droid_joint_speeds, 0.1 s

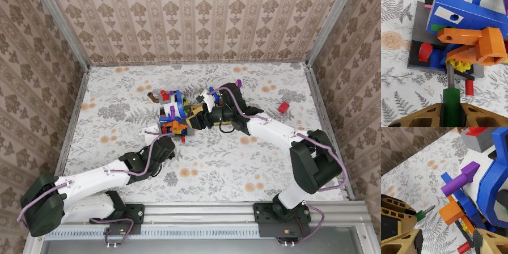R joints 32 92 60 -1 -41 2, 311 20 185, 18 89 -43, 85 -36 -39, 41. L joints -53 63 31 -13 -32 -55, 245 122 117, 77 -16 -61, 8 -93 35, 13. Camera -158 1 948, 49 3 -87, 0 -100 -3

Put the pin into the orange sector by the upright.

[0.00, 0.00, 0.00, 0.00, 0.00, 0.00, 0.55, 0.12, 0.08, 0.03, 0.13, 0.08, 0.11, 1.00]
